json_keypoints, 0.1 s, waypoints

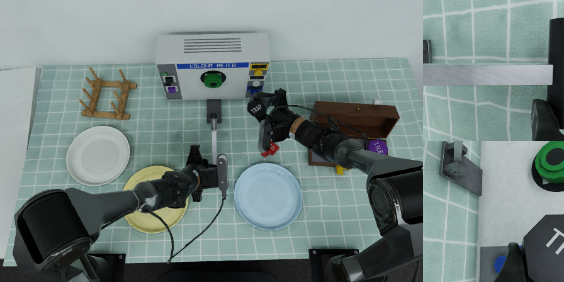R 406 -113 130, 69 61 -38, 48 1 88, 50. L 262 32 40, 49 -23 -84, -87 -1 -50, 18. Camera 3 -5 858, 38 2 -92, 0 -100 -2
{"right": {"points": [323.0, -186.5, 175.9, 389.2, -113.4, 99.1, 422.7, -112.6, 160.4]}, "left": {"points": [203.8, 59.4, 141.4, 246.0, 31.9, 30.8, 278.8, 32.2, 49.7]}}

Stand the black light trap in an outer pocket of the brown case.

{"right": {"points": [307.4, -211.9, 175.9, 386.1, -145.6, 112.5, 403.3, -151.4, 134.2]}, "left": {"points": [202.8, 58.5, 136.4, 250.3, 30.4, 29.4, 267.8, 30.4, 39.0]}}
